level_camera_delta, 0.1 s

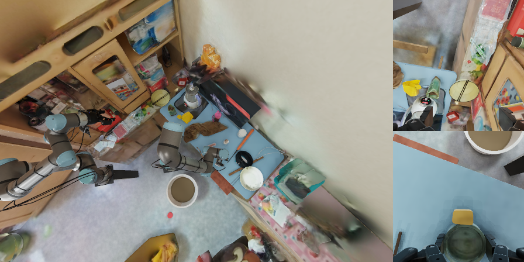R 210 1389 134, 4 100 3, -90 2 43, 56. L -571 926 359, 31 84 44, -82 0 57, 87. Camera 1425, 0 96 26, 100 0 0

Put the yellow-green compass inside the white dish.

R502466498500501500459 L500500500500500500501
